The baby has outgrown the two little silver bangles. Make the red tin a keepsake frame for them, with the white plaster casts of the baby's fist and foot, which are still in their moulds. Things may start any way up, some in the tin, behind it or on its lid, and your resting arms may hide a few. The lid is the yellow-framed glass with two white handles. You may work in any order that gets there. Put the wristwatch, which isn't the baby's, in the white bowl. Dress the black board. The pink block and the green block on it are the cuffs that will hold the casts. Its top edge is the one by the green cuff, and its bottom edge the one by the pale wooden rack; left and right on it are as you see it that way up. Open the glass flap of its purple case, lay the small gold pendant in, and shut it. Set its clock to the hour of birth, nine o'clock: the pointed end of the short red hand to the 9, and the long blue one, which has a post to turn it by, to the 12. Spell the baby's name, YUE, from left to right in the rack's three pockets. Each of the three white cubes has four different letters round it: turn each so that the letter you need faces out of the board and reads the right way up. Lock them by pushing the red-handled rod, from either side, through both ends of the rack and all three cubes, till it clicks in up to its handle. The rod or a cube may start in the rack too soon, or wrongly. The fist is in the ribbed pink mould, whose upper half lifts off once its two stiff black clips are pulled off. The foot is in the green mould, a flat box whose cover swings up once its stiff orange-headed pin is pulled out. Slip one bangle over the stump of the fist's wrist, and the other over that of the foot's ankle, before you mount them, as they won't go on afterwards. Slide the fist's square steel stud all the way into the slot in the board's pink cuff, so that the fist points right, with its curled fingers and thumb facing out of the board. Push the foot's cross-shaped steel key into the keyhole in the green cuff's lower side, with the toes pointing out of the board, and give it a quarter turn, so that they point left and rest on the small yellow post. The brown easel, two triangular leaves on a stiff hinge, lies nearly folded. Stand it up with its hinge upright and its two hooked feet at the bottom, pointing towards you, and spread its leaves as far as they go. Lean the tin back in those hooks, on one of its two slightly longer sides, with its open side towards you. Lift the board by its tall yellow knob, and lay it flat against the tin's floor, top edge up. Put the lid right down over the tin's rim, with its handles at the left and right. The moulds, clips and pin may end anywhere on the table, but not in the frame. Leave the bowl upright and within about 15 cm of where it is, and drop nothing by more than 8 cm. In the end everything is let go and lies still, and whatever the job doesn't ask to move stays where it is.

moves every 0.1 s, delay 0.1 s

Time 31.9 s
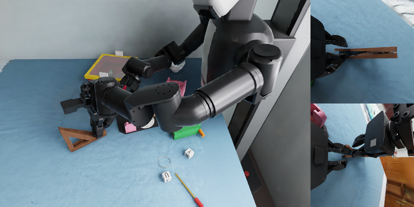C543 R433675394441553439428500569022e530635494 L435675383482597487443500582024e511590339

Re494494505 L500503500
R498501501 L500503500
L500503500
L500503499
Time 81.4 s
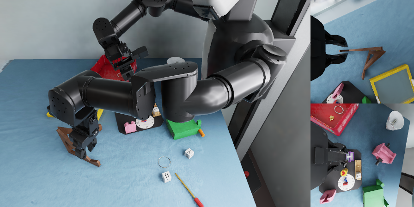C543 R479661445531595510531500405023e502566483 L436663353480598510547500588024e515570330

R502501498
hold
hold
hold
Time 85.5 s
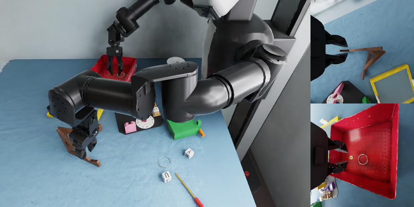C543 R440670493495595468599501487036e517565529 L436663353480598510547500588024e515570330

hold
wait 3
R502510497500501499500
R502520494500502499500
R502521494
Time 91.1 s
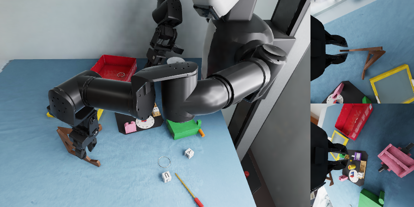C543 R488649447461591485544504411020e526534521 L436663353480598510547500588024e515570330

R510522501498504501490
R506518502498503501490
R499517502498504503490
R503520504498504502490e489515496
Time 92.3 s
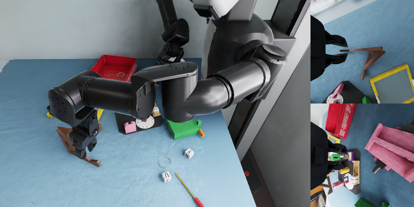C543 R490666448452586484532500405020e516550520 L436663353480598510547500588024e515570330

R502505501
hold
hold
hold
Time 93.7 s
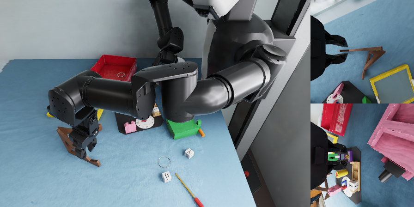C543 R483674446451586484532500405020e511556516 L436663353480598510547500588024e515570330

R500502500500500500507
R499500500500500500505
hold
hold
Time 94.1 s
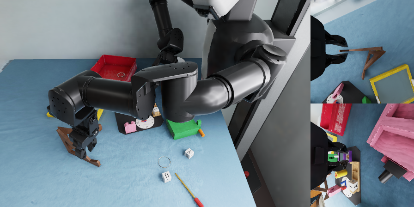C543 R483675446451586484531500405026e511556516 L436663353480598510547500588024e515570330

hold
R506490502
R512479504
R512474504500500498500
R508474503501500496500
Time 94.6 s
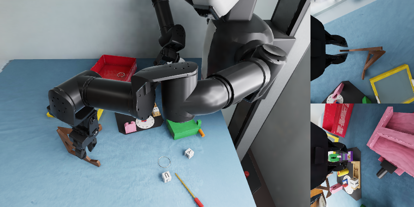C543 R486670447452586484531500405026e513553517 L436663353480598510547500588024e515570330

R496476498502500493500e513469496
R489479495503500489500e509469488
R482483495503500491500
R483489494502500494500
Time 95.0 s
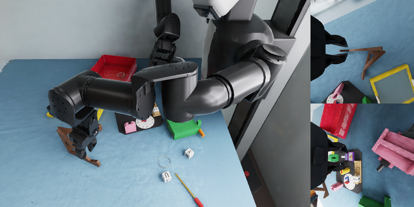C543 R487663447465593488531500405026e517543517 L436663353480598510547500588024e515570330

R488495496502500494500
R492497498501500497500
R493497498501501497500
R496498499502500495500
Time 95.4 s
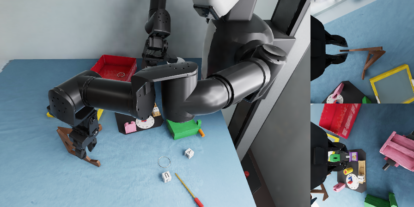C543 R483661446473596491531500405026e517540513 L436663353480598510547500588024e515570330

R492497497501500496500
R493499498501500495500
R495500498501500496500
R496499499
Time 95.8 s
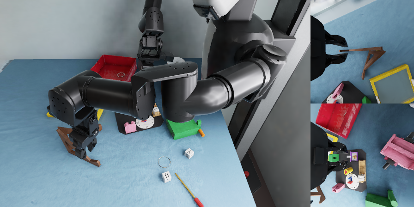C543 R481660446480598493531500405026e516539510 L436663353480598510547500588024e515570330

hold
hold
hold
R500508499
R499515499
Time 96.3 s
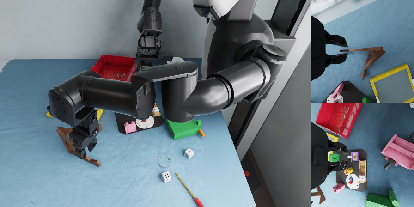C543 R481661445480598493531500405026e515540509 L436663353480598510547500588024e515570330

R499519500
R499519500
R503516501
R508513503
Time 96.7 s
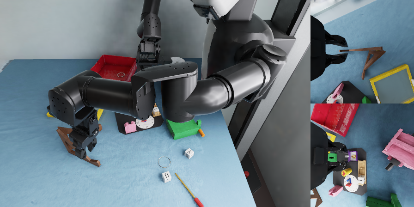C543 R480667445480598493531500405026e513543507 L436663353480598510547500588024e515570330

R509513504
R508514504
R505511502
R503509501
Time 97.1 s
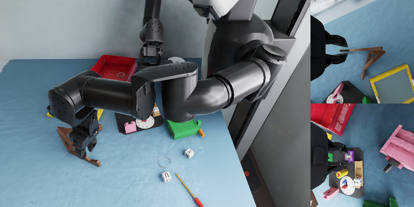C543 R483672446480598493531500405026e512546507 L436663353480598510547500588024e515570330

R501508501
R501509501
R501506501e498500495
R501504501e499499495
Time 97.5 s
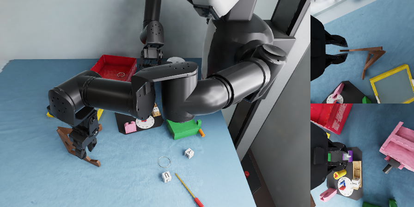C543 R483674446480598493531500405026e511547507 L436663353480598510547500588024e515570330

R502504503
R502504503
R502493503
R502482503
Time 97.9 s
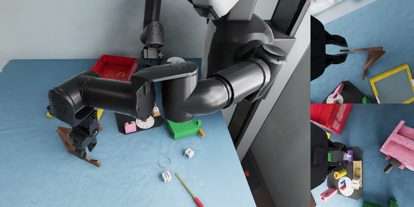C543 R483674446480598493531499405026e511546506 L436663353480598510547500588024e515570330

R500473501
R498471499
R498483500
R498494500
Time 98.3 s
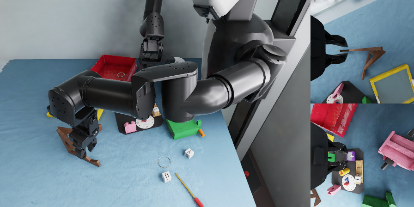C543 R483665446481598493531499405026e514541508 L436663353480598510547500588024e515570330

hold
hold
R501490502498505494500
R501479503495509488500
R494473501493511488500
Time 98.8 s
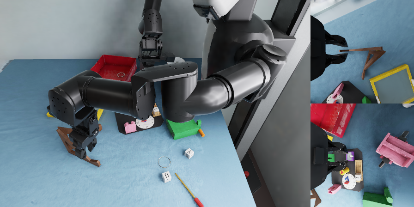C543 R485662447488599492527496404026e515540509 L436663353480598510547500588024e515570330

R495475501493512487500
R497478500494512487500
R496481501495512488500
R499485501495513487500
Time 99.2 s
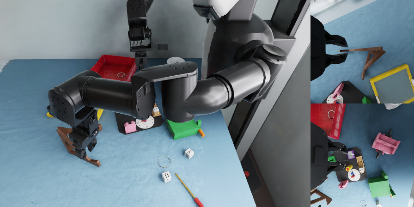C543 R485652446506598484509483402026e517540513 L436663353480598510547500588024e515570330

R500487501495513487500
R501491501496513487506
R502493500497514487506
R503497499497515488508
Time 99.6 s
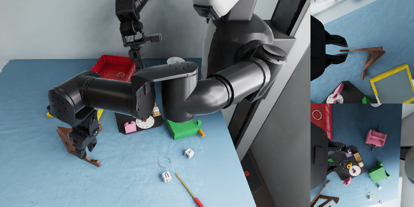C543 R486646446521594474486477404028e517542515 L436663353480598510547500588024e515570330

R504498498497514488505
R505502498498515488507
R505504497498515488505
R507507496498515489506
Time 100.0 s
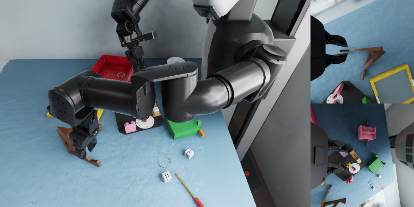C543 R488645444530588465462477410036e516545516 L436663353480598510547500588024e515570330

R507510495498516489500
R509512493498516489500
R509515493499516490500e500503502
R511517492499517491500e500503502
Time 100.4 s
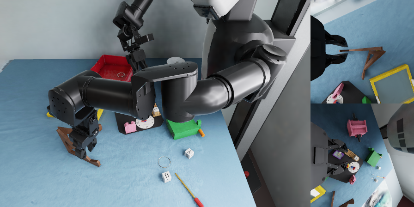C543 R491648440534582454439482423040e516547519 L436663353480598510547500588024e515570330

R511519492499517491500
R511520490498516491500
R511523490498517491500
R512523490499516492500
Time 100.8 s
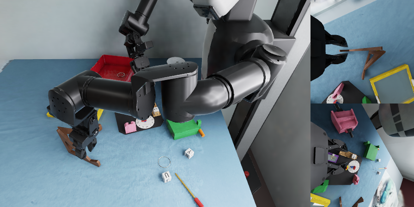C543 R494655436531577444420489441040e516550520 L436663353480598510547500588024e515570330

R511520492499513493500
R509516493499510494500
R507514495499509496500
R506512495499507497500
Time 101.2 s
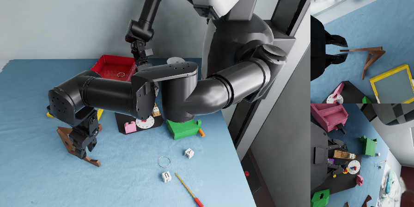C543 R497662432526573437410495457040e515553521 L436663353480598510547500588024e515570330

R506510497500505497500
R504509498500504497500
R504507498500504498500
R503507498500504499500
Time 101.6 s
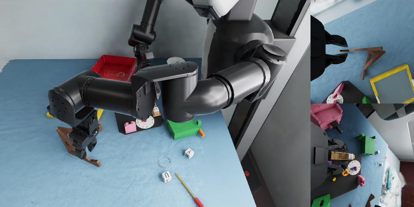C543 R499666430524571434407498464040e514556521 L436663353480598510547500588024e515570330

R503506498500503498500
R503507499500503498500
R502506499
R502503500
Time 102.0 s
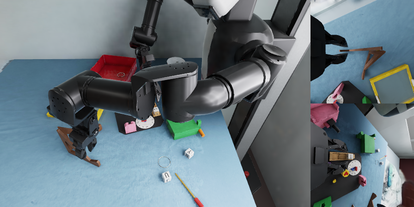C543 R499668429522571433405499468040e514557521 L436663353480598510547500588024e515570330

R501502501
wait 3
R502507496
R503511492
R504511491
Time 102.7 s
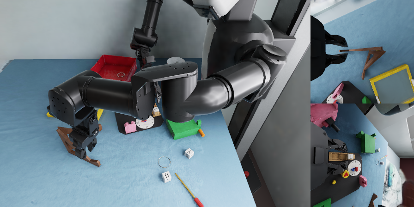C543 R500670428522571433405500469040e513558521 L436663353480598510547500588024e515570330

R502508493
R501504496
R500504496
R500504495
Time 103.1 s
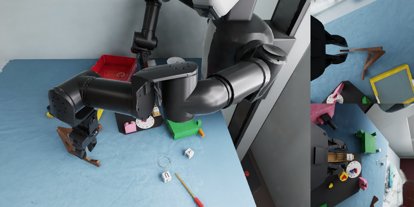C543 R501673426522571433405500469040e511560518 L436663353480598510547500588024e515570330

R501504495
R500504496
R500503497
R500503497
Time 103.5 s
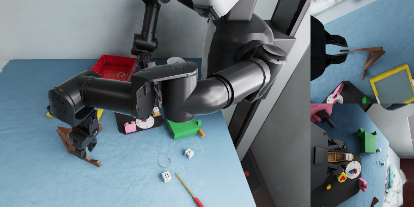C543 R502674424522571433405500468040e510562517 L436663353480598510547500588024e515570330

R500503496
R500502498500501500460
R499500499500501500460
R500499500500500500470
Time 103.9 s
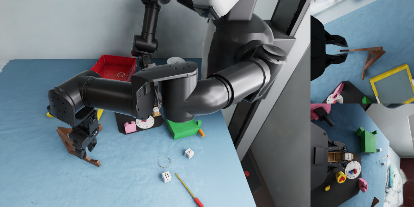C543 R502675423522571433405500469031e510562516 L436663353480598510547500588024e515570330

R500499500500500500473
R499499500500500500473
R499499500500500500473
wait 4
R499495499
R499490499
R500480499499499501490
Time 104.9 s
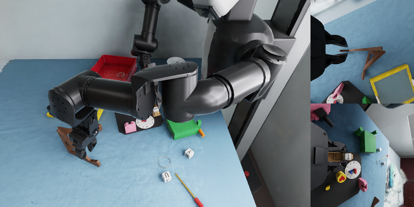C543 R502675424522571433405500469028e510562516 L436663353480598510547500588024e515570330

R499473499499499502490
R497475498497497507490
R497481496495494510490
R498486496494493512490
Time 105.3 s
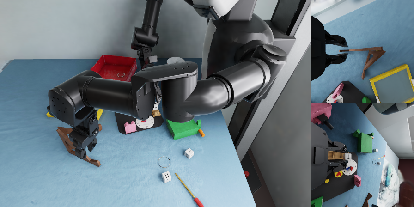C543 R501665423520570431406493466028e513556519 L436663353480598510547500588024e515570330

R497489496494493513490
R498489495493493513490
R498489495493493513490
R498489495493493513490
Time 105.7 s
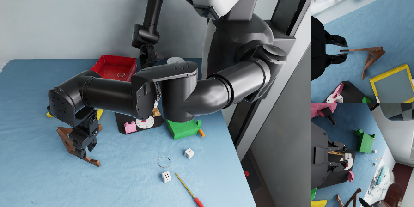C543 R499661421514567427413474459028e515555522 L436663353480598510547500588024e515570330

R497489495493493514490
R497489495493493514490
R498489494493492513490
R499493496496496507490
